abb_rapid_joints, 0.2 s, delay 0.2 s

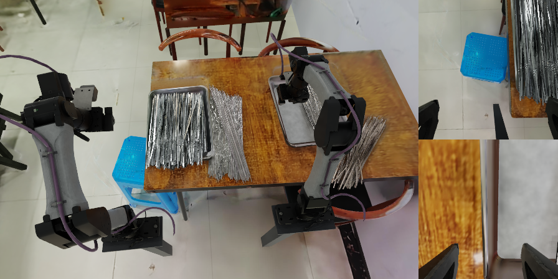R joints -1 112 97 -65 -1 -2, 411 -319 144, 16 1 -99, 1 -100 -1, 52. L joints 12 74 91 -80 7 12, 273 347 320, 48 -2 -88, -4 -100 0, 90. Camera -168 30 956, 48 -3 -88, -9 -100 -2
T_ROB_R: MoveAbsJ [-1.4,112.1,96.7,-65.2,-0.6,-2.0], vmax, fine, tool0;
T_ROB_R: g_MoveTo 52.0;
T_ROB_L: MoveAbsJ [11.7,73.6,91.3,-79.6,6.8,12.2], vmax, fine, tool0;
T_ROB_L: g_MoveTo 89.6;

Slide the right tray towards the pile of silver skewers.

T_ROB_R: MoveAbsJ [-0.2,116.6,96.7,-61.8,-0.2,-1.2], vmax, fine, tool0;
T_ROB_R: g_MoveTo 50.8;
